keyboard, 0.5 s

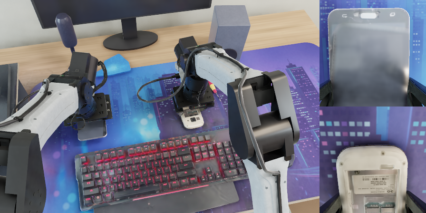R 89 733 495, -3 100 8, 98 1 22, 62. L -192 695 452, -7 93 36, 98 0 19, 77. Camera 751, 0 82 57, 100 0 0

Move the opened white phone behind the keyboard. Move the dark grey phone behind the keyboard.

R> f1 s1 x7 L> d1 f31 w1 x7
